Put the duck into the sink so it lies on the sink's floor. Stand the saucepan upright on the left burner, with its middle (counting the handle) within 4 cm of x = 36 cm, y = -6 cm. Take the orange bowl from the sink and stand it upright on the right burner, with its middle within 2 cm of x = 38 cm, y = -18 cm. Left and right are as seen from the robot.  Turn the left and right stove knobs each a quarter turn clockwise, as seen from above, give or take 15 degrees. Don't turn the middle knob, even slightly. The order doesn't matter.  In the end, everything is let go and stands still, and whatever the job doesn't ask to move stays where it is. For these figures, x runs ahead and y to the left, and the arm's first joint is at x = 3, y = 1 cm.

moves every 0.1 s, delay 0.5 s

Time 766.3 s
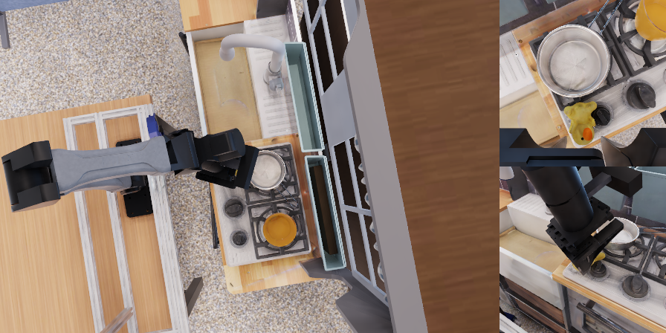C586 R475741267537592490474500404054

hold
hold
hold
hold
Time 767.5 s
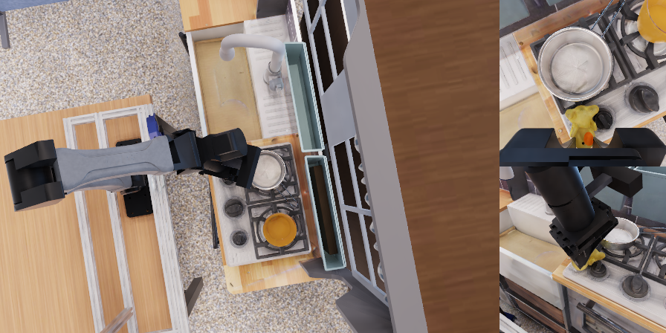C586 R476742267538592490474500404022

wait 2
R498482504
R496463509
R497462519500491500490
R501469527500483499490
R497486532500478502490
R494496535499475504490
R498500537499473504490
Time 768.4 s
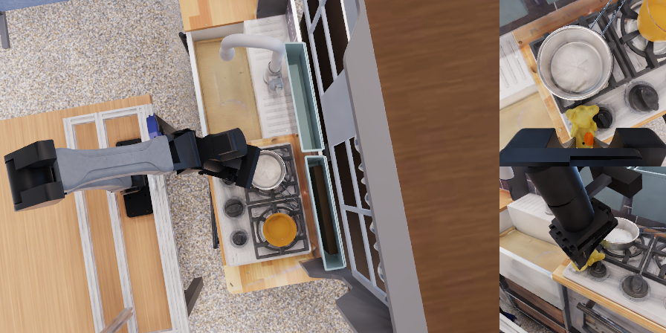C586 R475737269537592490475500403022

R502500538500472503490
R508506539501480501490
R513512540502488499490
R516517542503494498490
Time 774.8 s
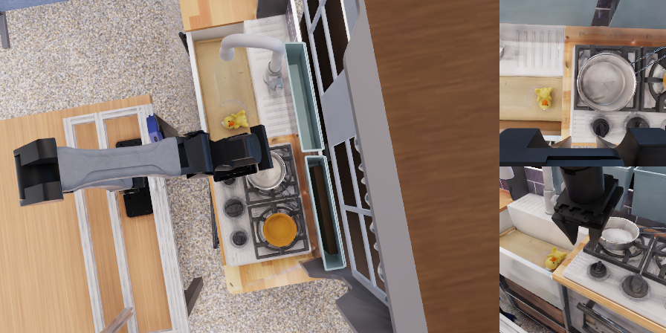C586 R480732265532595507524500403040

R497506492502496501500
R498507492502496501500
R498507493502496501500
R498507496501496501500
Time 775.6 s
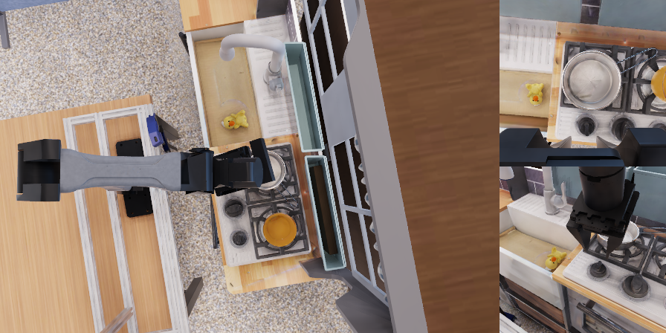C586 R481733258531595509528500404040

R498504501
R498504501
R498503500
hold
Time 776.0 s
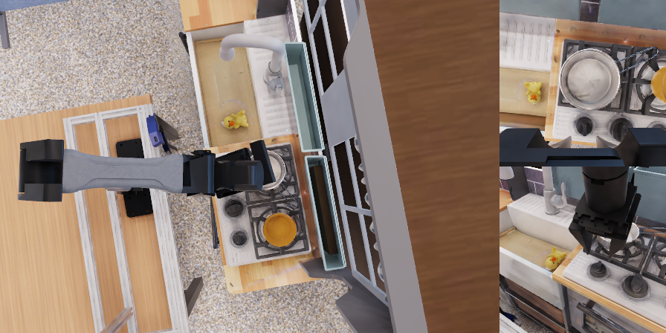C586 R481733258531595509529500404040

hold
hold
hold
hold
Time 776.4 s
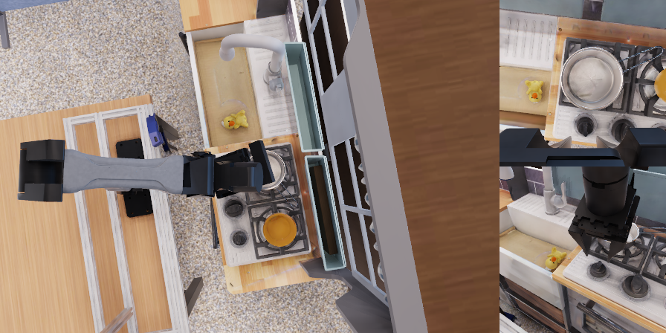C586 R480734258530595511531502405040

hold
R500503500500501500488
R500507500500501500488
R500509500
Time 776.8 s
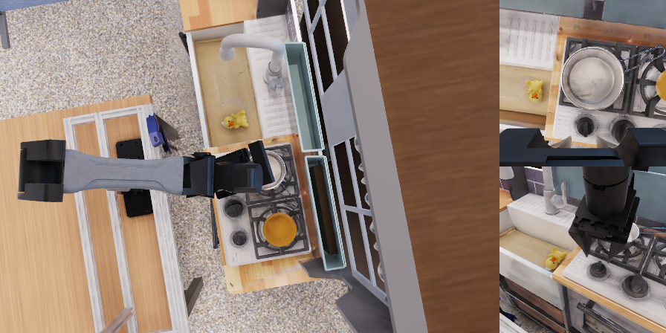C586 R480735258530595512531502405035

R501507500
R502507500
R503508500
R501510500
R501510499
R501508499
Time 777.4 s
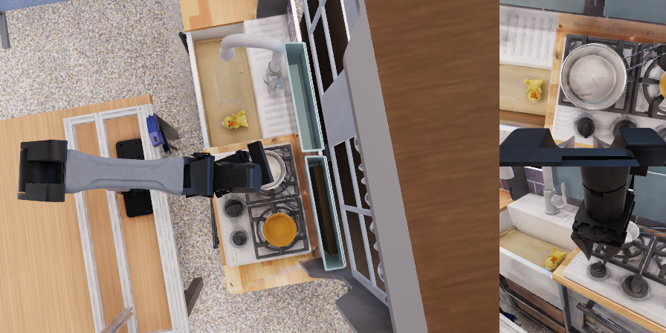C586 R479737258530595512531502405029

R501505500
R501503500
R501503500
R500503500
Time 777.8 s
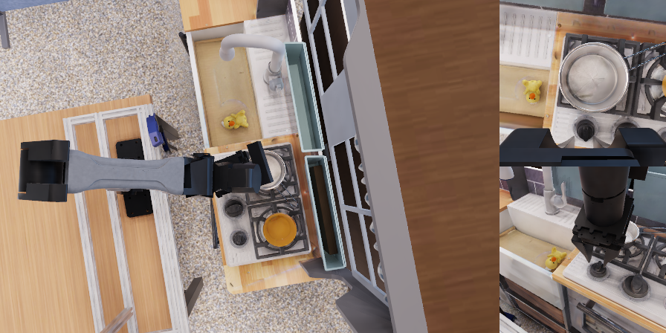C586 R480739258531594512531501405029

R500503500
R499502500
hold
hold
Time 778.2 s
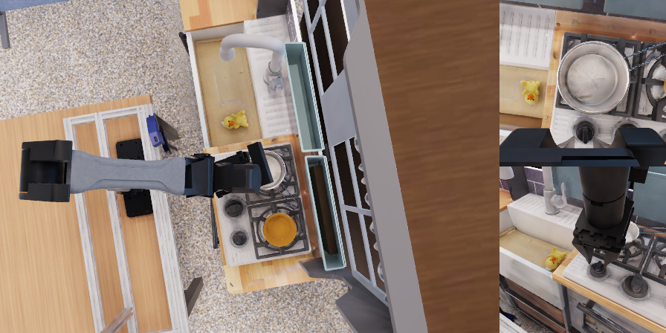C586 R480739258531594511531501405029

hold
R500501500499500500471
R500501500499500500471
R500501500500500500485
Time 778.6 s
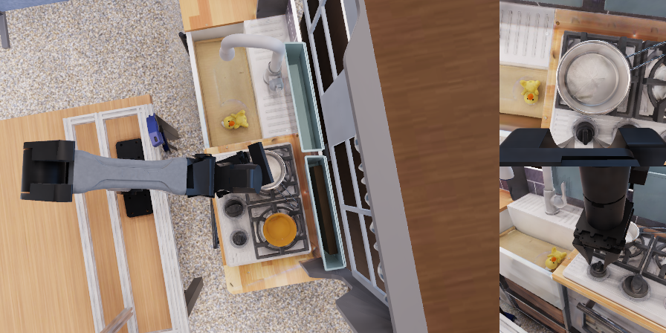C586 R480740258531595512531502405029

R500501501500500501494
R500501501500500500494
R500501501500500500494
hold
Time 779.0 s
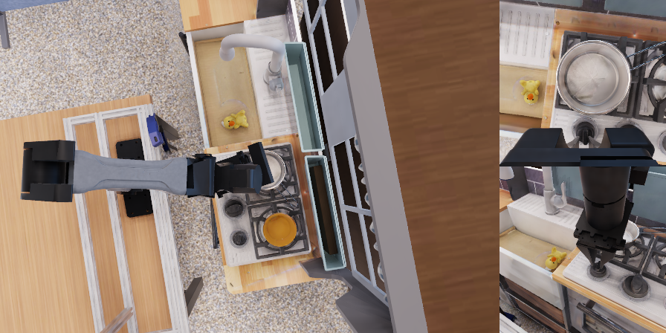C586 R480740258531595511530501405006

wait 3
R500501500500513500494
R500501500500526500494
R500501500500540500494
R500501499500550500494
R500501499500556500494
R500501499500559499494
R500501498500561500494
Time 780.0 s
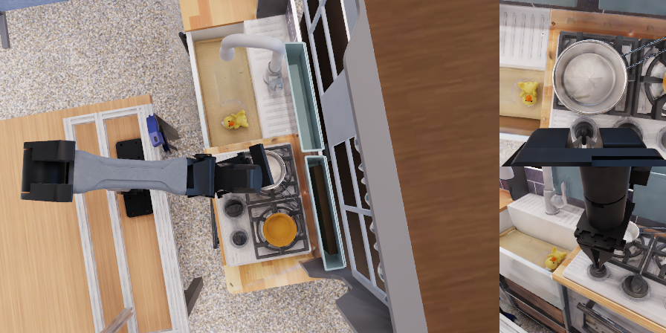C586 R480740258531595506517501401006

R499501498500562500494
R499501498500563500494
R499501498499563500494
R498501497499554500494
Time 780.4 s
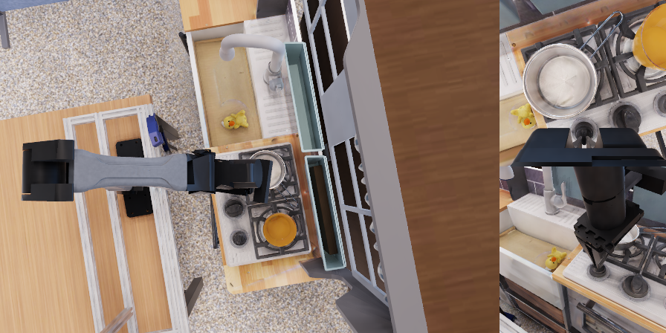C586 R480740258531595492473501404006

R498501497498546500494
R498501497498530500494
R498500497498518501494
R498500497498509501494
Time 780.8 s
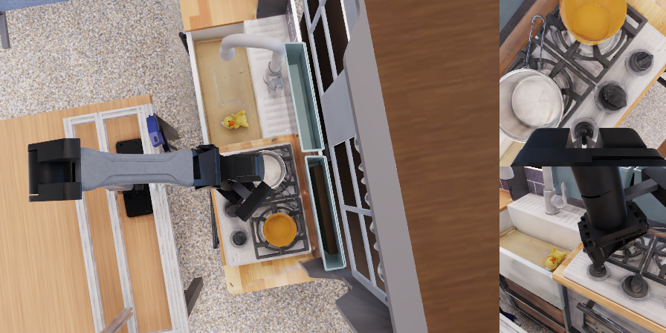C586 R480740258521595476424500435006

R498500497498505501494
R498500497498502501494
R498500497
R498500497
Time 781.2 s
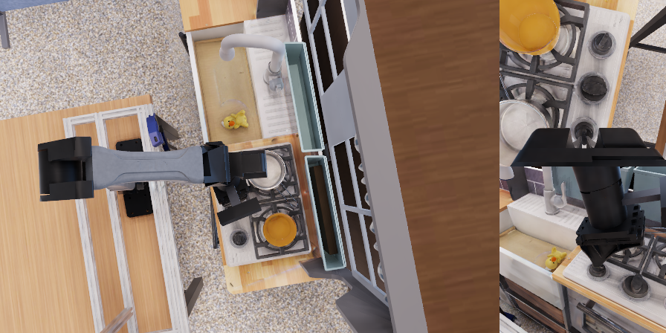C586 R480740258511595470406500467006

R498500497
R498500497
R498500497
R498500497
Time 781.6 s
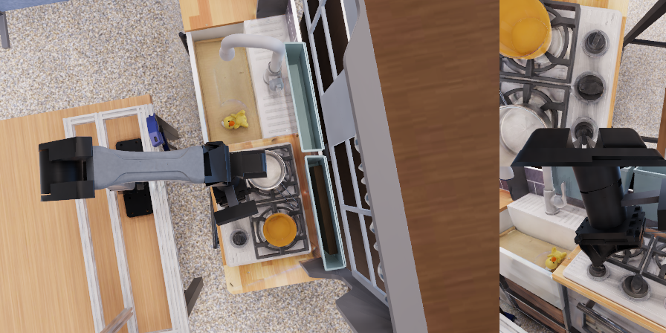C586 R480740258511595470405501469006

R498500497
R498500497
R498500497
R499500498499500501522
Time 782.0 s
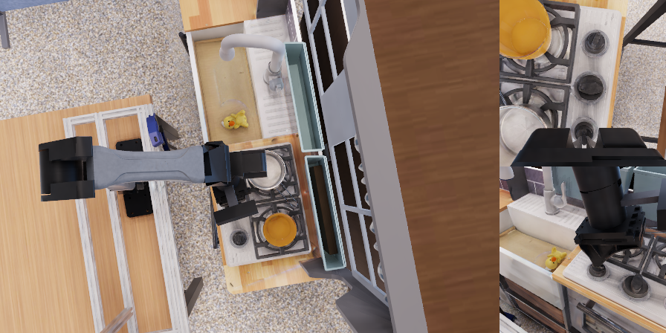C586 R480740258510595469405500469006

R500500500499500501522
R500497501499500501520
R503492504
R504477502
R505463501503500498500
R510465487503506496500
R512473474503511495500
R507484468503513496500
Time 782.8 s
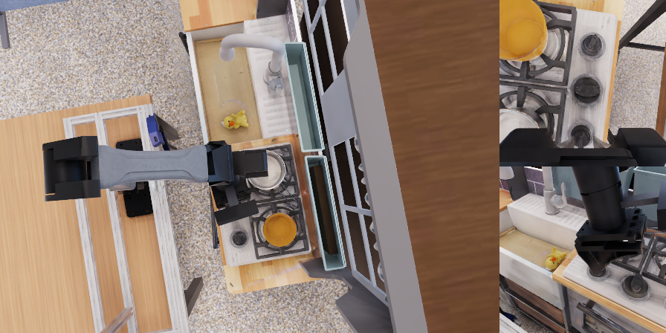C586 R478741256507594466405496470028

R508488466503512497500
R513490467504511496500
R516491463504512495500
R515492476503507494500
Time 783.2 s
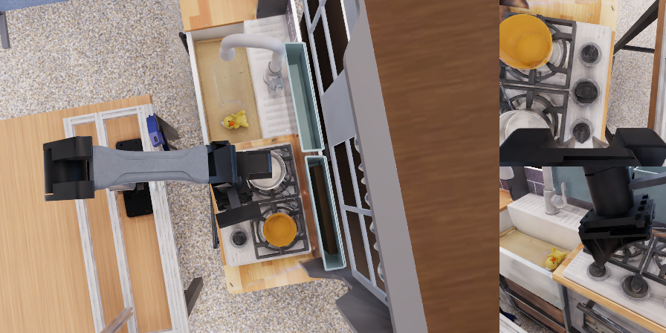C586 R480733250503593464402495479028

R516492477503507494500
R518491477503507493500
R520491474503508493500
R517491475503508493500
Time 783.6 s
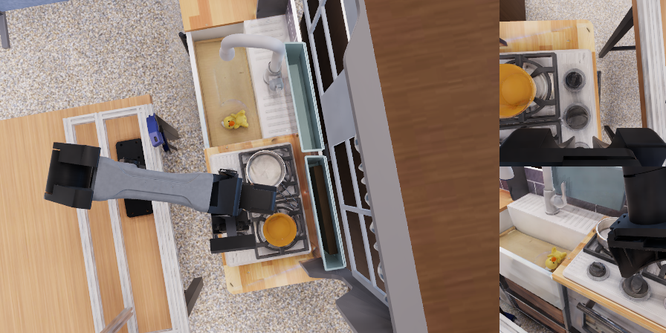C586 R480733238496593464400493494028

R516491484502504493500
R515494489502503493500
R515496491502502493500
R515498491502502493500
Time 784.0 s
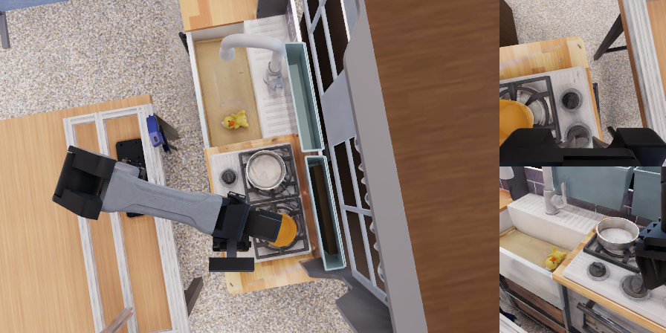C586 R481733229491593465400493505028

R516497492502502492500
R517496492501502491500
R518495492501501491500
R519496491501502491500
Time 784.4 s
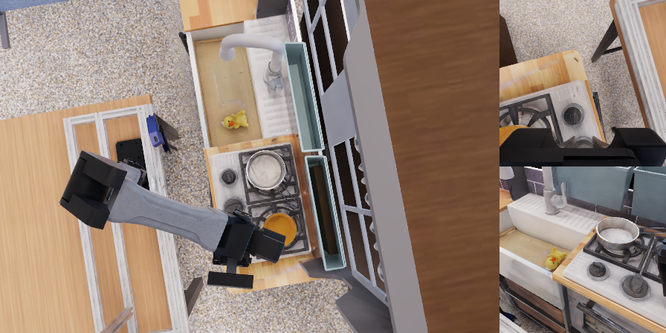C586 R482734224489593466401492511028

R518496492501501491500
R518494495501501491500
R517492497501500491500
R517492499501499492500
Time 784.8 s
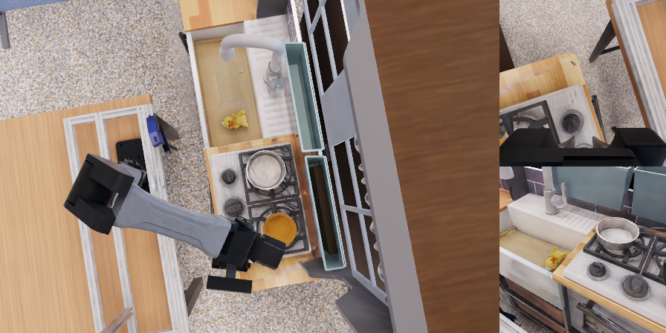C586 R482736221487593466401491514028

R516492499501499492500
R516491499501499492500
R514492500502499492500
R510494501502499494500
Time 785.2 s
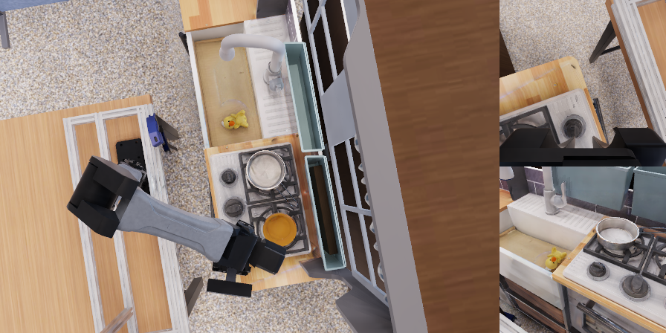C586 R482737220487593466402492516028

R505496501501500496500
R502496502
R501496501
R500496501
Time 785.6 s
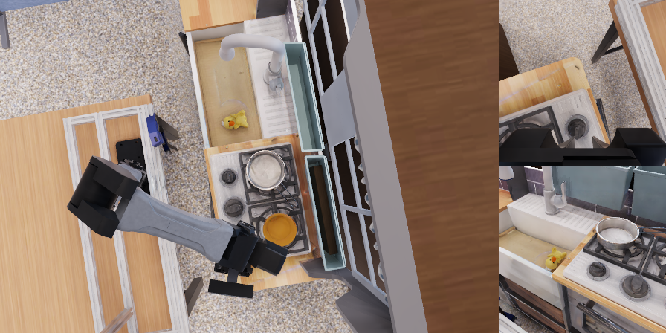C586 R485736219490594466401496515028

R500497500
hold
hold
hold
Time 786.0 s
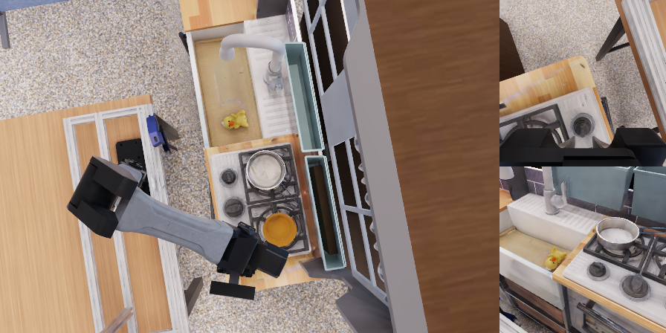C586 R486735219493594468401498515028

hold
R500505500
R500508499
R500511499
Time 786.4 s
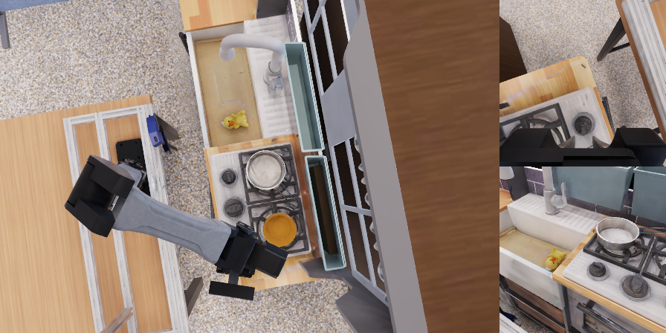C586 R487735219494594467401499515028

R499514499
R497517500
R496519501501500503500
R496518501501500503500
R495516501502500504500
R495515501502500504500
R494515501502500504500
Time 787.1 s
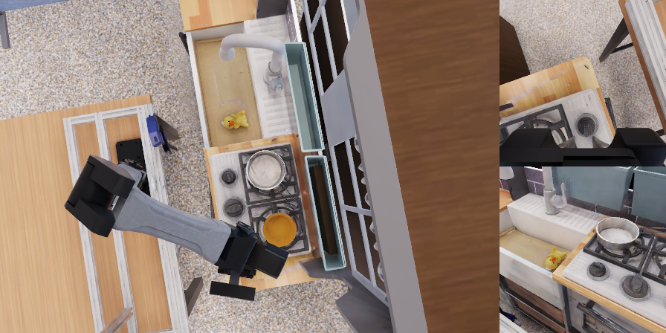C586 R488735219497594466401502515028

R494514501502500504500
R493514502502500504500
R494512502502500504500
R495507501501500503500
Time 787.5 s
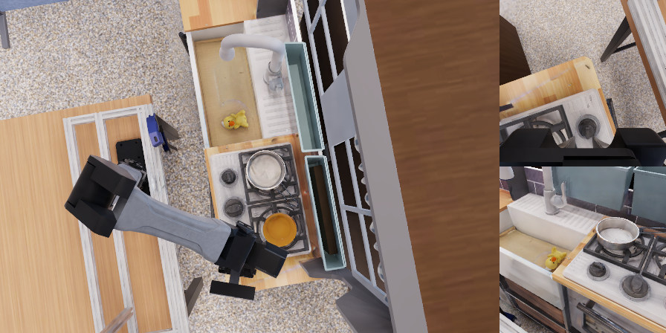C586 R488736219497594466401502515028

R499502500
hold
hold
R500500500500500500472
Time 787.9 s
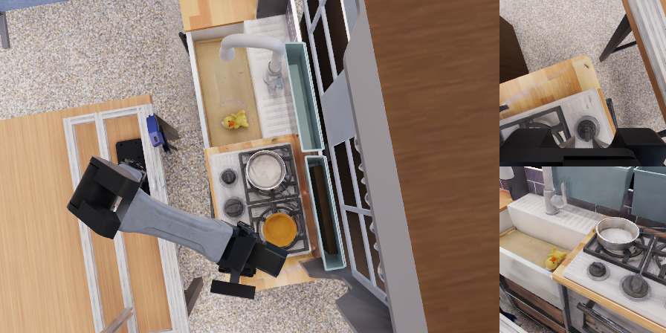C586 R487739219494594467401499515028

R500500500500500500472
R499500500500500500486
R500500500500500500494
R500500500500500500494
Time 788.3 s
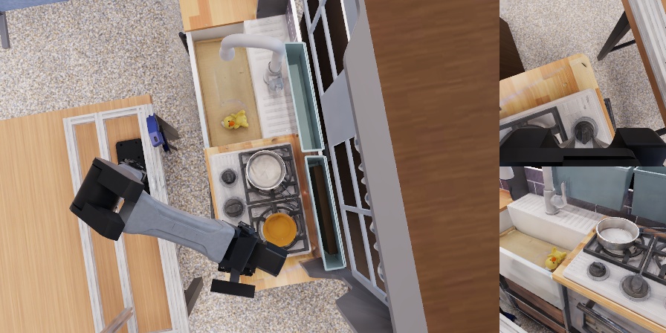C586 R487740219494594468401499515028

R500500500500500500494
hold
hold
hold
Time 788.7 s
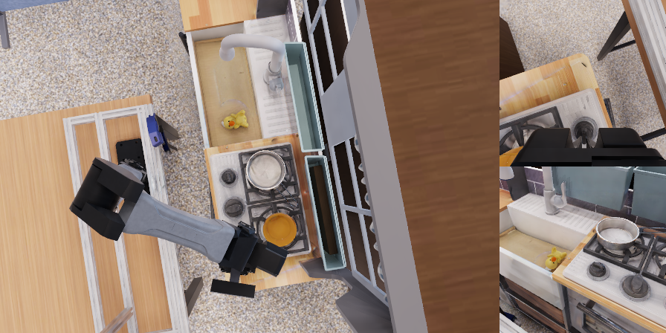C586 R487740219494594468401499515006

hold
R500500499500492500494
R500500499500484500494
R500500499500477500494
R500500499500474499494
R500500499500480499494
R500500499500488499494
R500500499499494499494
R500500499499497499494
hold
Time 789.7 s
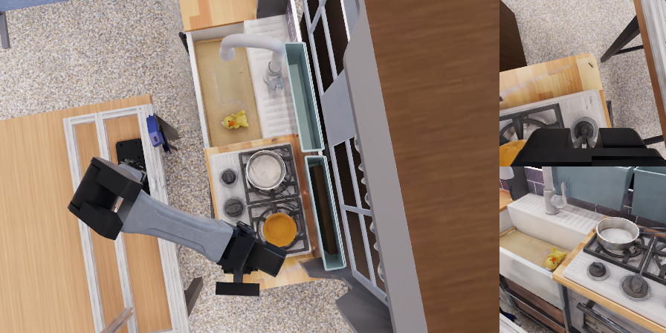C586 R487740219500595468400498495006

hold
hold
hold
hold
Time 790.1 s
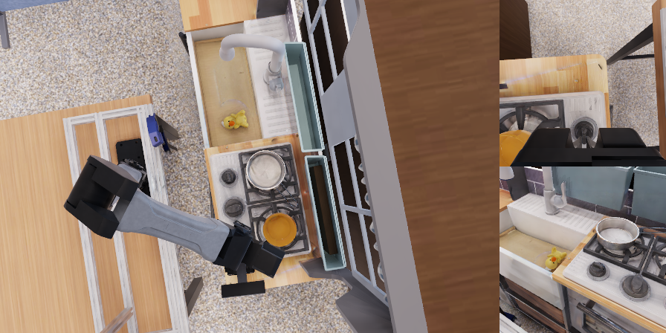C586 R487740219502595468401498488006

hold
hold
R500500499500500500524
R500500499500500500524
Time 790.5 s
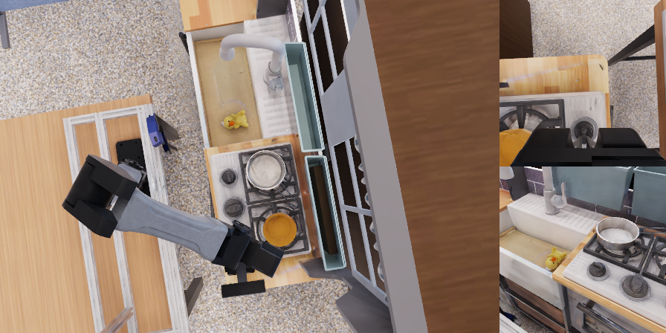C586 R487740219503595468401499487006

R500500499500500500522
R501498501
R501498502
R501498501
R501498501
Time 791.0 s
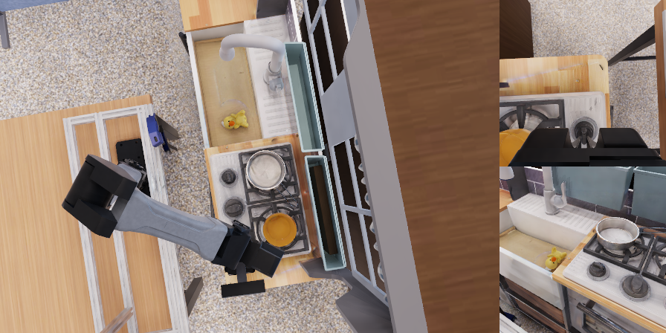C586 R487740219503595468401499488029

R501498501
R501498501
R500482500
R499467500
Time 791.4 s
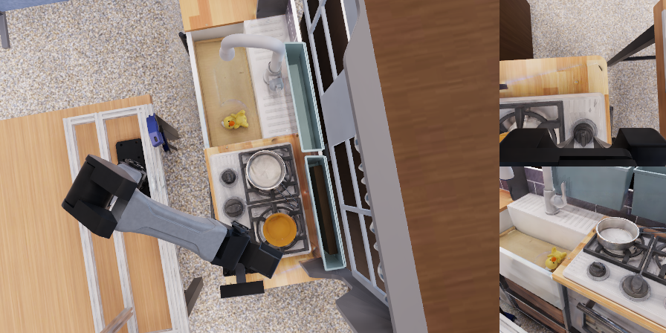C586 R486740219503595468401499488031

R496448499
R489436500
R486451502
R485472504
R485494505502500504500
R488502505503500504500
R493501503
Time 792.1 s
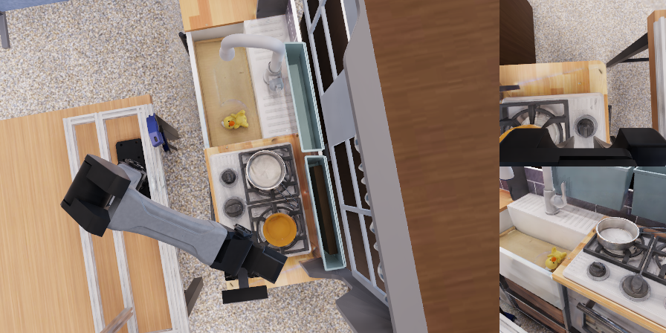C586 R488728218505594467401500487031

R495501502
R497501502
R498501501
hold
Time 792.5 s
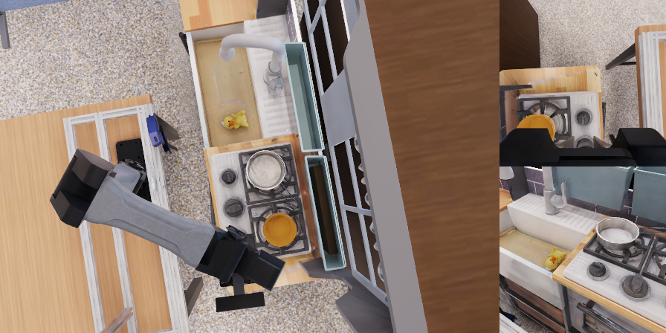C586 R486721218505594467401500487031

hold
hold
hold
hold
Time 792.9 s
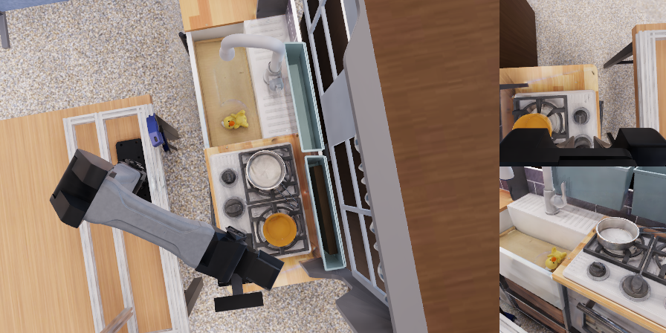C586 R485721218503595468401499487031

hold
hold
hold
hold
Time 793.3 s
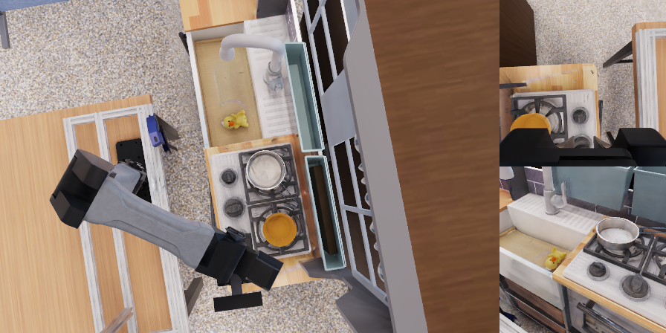C586 R484722218503595468401499487031

hold
hold
hold
hold
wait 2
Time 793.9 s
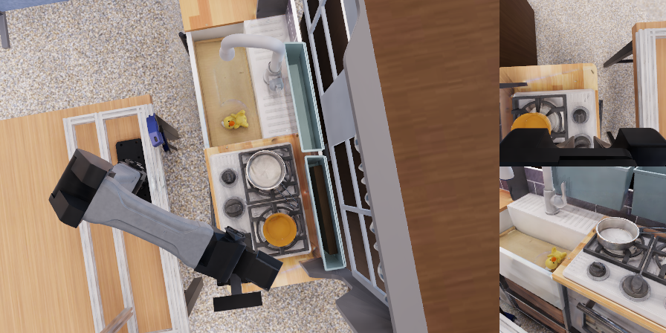C586 R484721218503595468401499487031

hold
hold
hold
hold
